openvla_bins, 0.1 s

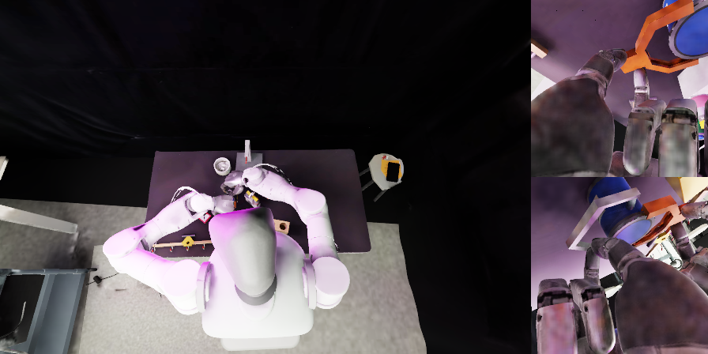R -200 88 1259, -33 64 69, 76 61 -20, 0, tips -34 -91 188, -33 -99 190, -24 -81 96, -2 -80 90, 17 -88 80. L -187 186 1213, 1 36 93, 95 -30 10, 16, tips -40 83 185, -40 115 191, -24 86 93, -4 87 86, 15 92 76. Camera 1267, 2 -36 -93

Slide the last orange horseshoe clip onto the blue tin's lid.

128 128 128 128 128 128 0 128 128 128 128 128 128 128 128 128 128 128 128 128 128 128 128 127 129 128 128 128 0 128 128 128 128 128 128 128 128 128 128 128 128 128 128 128
